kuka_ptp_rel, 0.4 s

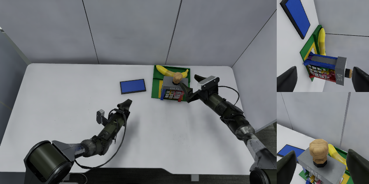R joints 2 93 -51 -66 -33 50, 442 -186 248, 80 52 -31, 55 -84 0, 67. L joints -38 102 -32 -14 -50 -83, 359 68 144, 84 -44 -31, 27 -15 95, 75. Camera 17 27 952, 46 0 -89, 3 -100 2

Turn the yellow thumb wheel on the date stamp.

R: PTP_REL {A1 -0.11, A2 -0.17, A3 -0.14, A4 -0.59, A5 0.04, A6 0.69}
R: GRIP(66.4)
L: GRIP(75.1)
